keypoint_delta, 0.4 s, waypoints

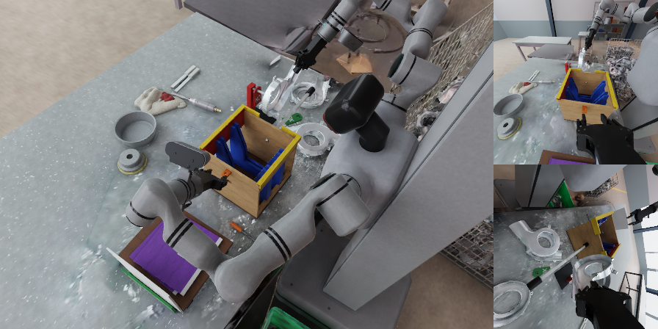R 177 791 930, -58 76 -29, -69 -65 -33, 3. L -85 788 489, 32 70 64, 90 0 -44, 44. Camera 1090, 0 83 56, 100 0 0

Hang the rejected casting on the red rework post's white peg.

R491557507504501498509507501 L500500500504500498496500502
